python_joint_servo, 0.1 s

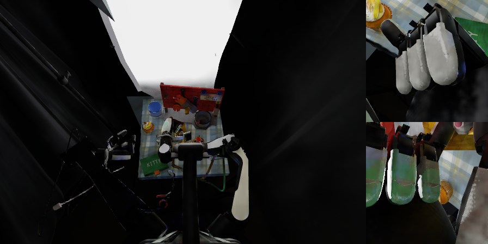R joints -17 -112 65 -81 -82 -23, 420 28 97, 12 -30 -95, -95 -33 -2, 18, tips 50 100 68, 59 63 77, 27 85 -5, 45 78 -12, 57 81 -32. L joints 96 -38 68 41 -81 159, 384 300 153, 92 -8 -38, -28 -80 -52, 32, tips 37 -102 73, 40 -48 80, 18 -76 6, 34 -76 -8, 48 -75 -21. Camera -30 3 1076, 47 2 -88, 1 -100 -1
right.servo_j([-0.300, -1.948, 1.133, -1.413, -1.434, -0.404])
right.gripper.move(0.018)
right.move_thumb(0.050, 0.100, 0.068)
right.move_index(0.059, 0.063, 0.077)
right.move_middle(0.027, 0.085, -0.005)
right.move_ring(0.045, 0.078, -0.012)
right.move_little(0.057, 0.081, -0.032)
left.servo_j([1.684, -0.663, 1.181, 0.707, -1.421, 2.778])
left.gripper.move(0.032)
left.move_thumb(0.037, -0.102, 0.073)
left.move_index(0.040, -0.048, 0.080)
left.move_middle(0.018, -0.076, 0.006)
left.move_ring(0.034, -0.076, -0.008)
left.move_little(0.048, -0.075, -0.021)

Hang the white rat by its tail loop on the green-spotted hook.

right.servo_j([-0.265, -1.941, 1.120, -1.381, -1.452, -0.425])
right.gripper.move(0.000)
left.gripper.move(0.037)
left.move_middle(0.018, -0.076, 0.005)
